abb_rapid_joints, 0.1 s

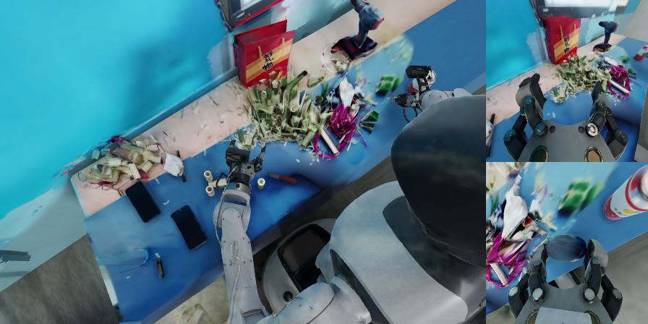R joints -132 -40 129 -115 -22 30 46, 298 -553 106, 50 -25 -83, -54 -84 -7, 73. L joints 80 -61 -66 -104 59 -21 -8, 462 64 215, 66 -74 -11, -74 -67 5, 92. Camera 183 292 1140, 25 -18 -95, -59 -81 0
T_ROB_R: MoveAbsJ [-132.5,-40.3,128.9,-115.1,-21.8,30.4,45.6], vmax, fine, tool0;
T_ROB_R: g_MoveTo 73.1;
T_ROB_L: MoveAbsJ [80.1,-60.8,-66.2,-104.3,58.9,-20.7,-8.0], vmax, fine, tool0;
T_ROB_L: g_MoveTo 91.9;

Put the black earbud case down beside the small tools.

T_ROB_R: MoveAbsJ [-132.0,-42.2,121.5,-110.2,-25.8,30.5,37.3], vmax, fine, tool0;
T_ROB_R: g_MoveTo 32.5;
T_ROB_L: g_MoveTo 92.6;
